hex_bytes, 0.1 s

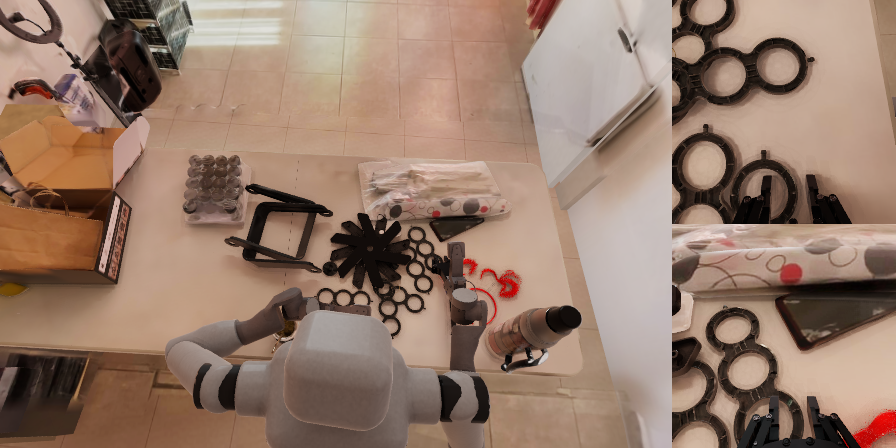R 350 1229 443, -2 64 77, 100 0 2, 26. L 45 1228 225, 55 83 -4, -9 1 -100, 31. Camera 1242, 0 91 42, 100 0 0

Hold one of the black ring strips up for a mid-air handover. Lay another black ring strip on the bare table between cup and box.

7E97C07E97FC7F080BFFF8008008008008008008BA
